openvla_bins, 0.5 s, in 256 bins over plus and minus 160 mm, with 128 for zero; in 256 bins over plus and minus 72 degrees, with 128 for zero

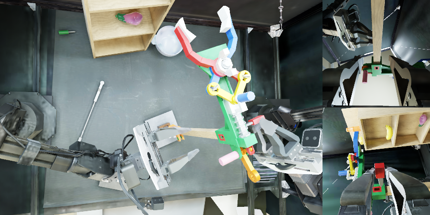R 202 32 438, -59 -81 -6, -28 13 95, 14. L 65 76 479, 90 -34 -26, -36 -93 -1, 43. Camera 850, 26 -7 -96

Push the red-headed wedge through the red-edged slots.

128 128 128 128 128 128 0 128 128 128 128 128 128 180
